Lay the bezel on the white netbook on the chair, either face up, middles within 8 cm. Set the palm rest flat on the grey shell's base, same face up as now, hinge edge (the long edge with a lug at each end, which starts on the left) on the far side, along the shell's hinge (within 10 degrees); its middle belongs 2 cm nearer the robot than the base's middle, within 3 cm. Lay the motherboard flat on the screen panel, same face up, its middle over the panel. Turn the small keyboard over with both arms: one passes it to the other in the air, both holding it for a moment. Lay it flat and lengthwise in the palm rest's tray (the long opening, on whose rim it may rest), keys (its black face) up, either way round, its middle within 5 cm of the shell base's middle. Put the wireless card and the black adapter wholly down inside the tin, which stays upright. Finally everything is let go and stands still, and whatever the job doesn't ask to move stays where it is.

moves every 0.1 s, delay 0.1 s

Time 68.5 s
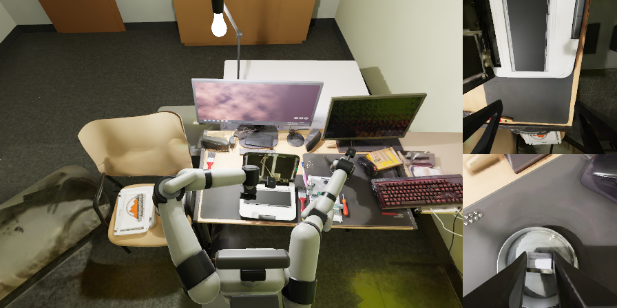C555 R640787423527583549587502450031e579741335 L514752374501600508493508401084e451667330

hold
R500500500500500500514
R500500500500500500510
R500500500500500500506
hold
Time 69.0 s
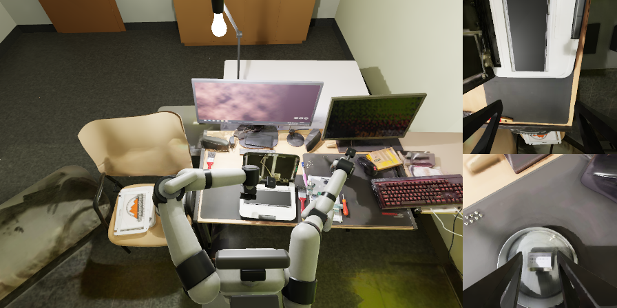C555 R640787423527583549587502450041e579741335 L514752374501600508493508401084e451667330

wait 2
R503500498
R505501495
R508500494
R510501493
R512499494
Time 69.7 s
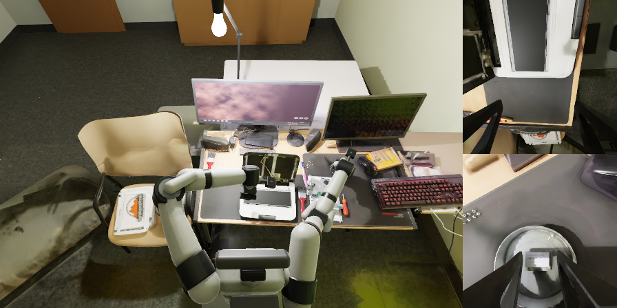C555 R641788422526583549587502450041e580741335 L514752374501600508493508401084e451667330

R511499496
R509500497
R508498498
R506499498
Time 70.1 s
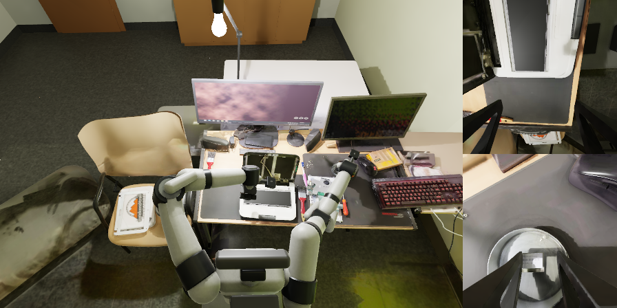C555 R645788420526583549587502450041e582740334 L514752374501600508493508401084e451667330

R503499499
hold
hold
hold
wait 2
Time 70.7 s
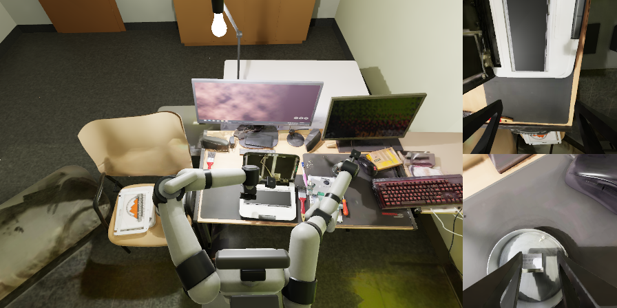C555 R646788420526583549587502450041e582740334 L514752374501600508493508401084e451667330

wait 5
R499495501
R498490501
R497482500
R496476499
R489481500501494499500
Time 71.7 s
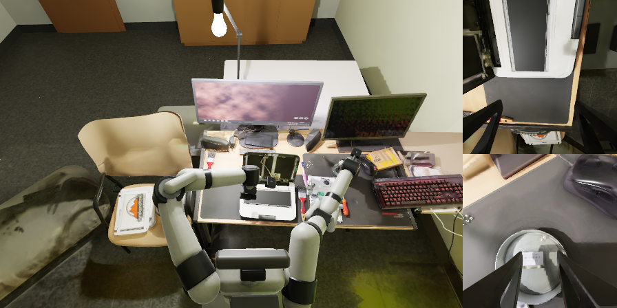C555 R645783420526583549587503450041e583740334 L514752374501600508493508401084e451667330

R481489502501489500500
R471503502499483500500
R467508504498480499500
R465508505499478499500
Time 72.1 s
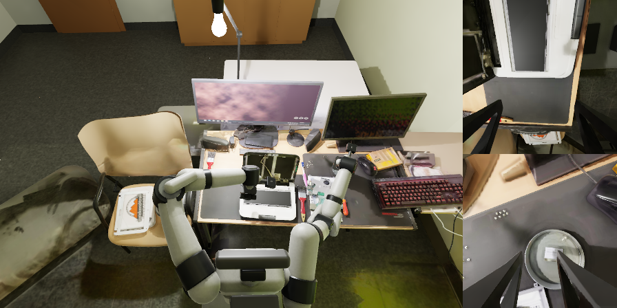C555 R635777423516582556595503468041e586743329 L514752374501600508493508401084e451667330

R466505505500478499500
R467504506500477499500
R466505508500477499500
R466504508501478499500
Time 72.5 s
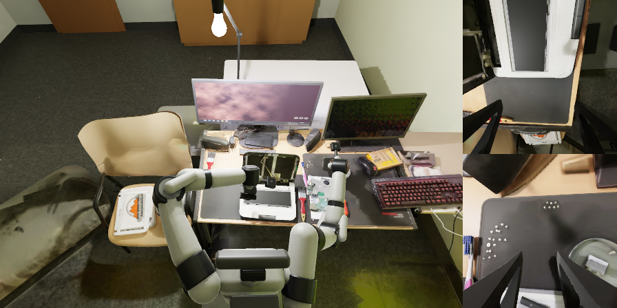C555 R619779426497582558600503501041e592744323 L514752374501600508493508401084e451667330

R465503508501477499500
R464503508500477499507e514484496
R464502508500477499507e511482500
R467497511502478499510
